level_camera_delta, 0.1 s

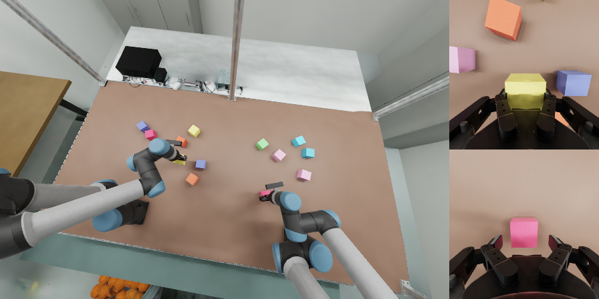R 282 869 -62, 0 100 0, 98 0 18, 85. L -301 843 173, 0 100 0, 99 0 -12, 54. Camera 959, 0 96 27, 100 0 0

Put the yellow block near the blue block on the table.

R500500500500500500501 L501501499500500500460
